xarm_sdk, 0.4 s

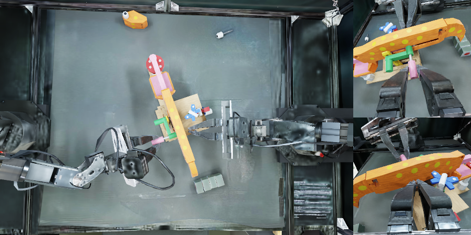R 12 -72 175, -3 97 -23, 100 2 -4, 0. L -19 25 174, 31 -79 -53, -95 -23 -21, 13. Camera 10 10 846, 5 -6 -100, 1 -100 6
right.set_servo_cartesian([12.3, -72.3, 175.1, -171.1, -76.4, 82.5])
right.set_gripper_position(0)
left.set_servo_cartesian([-19.0, 24.8, 174.0, -158.4, -55.2, -94.2])
left.set_gripper_position(169)

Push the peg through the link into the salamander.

right.set_servo_cartesian([6.7, -69.0, 168.2, -170.5, -75.8, 82.5])
left.set_servo_cartesian([-26.8, 26.2, 173.5, -160.9, -54.8, -91.1])
left.set_gripper_position(0)
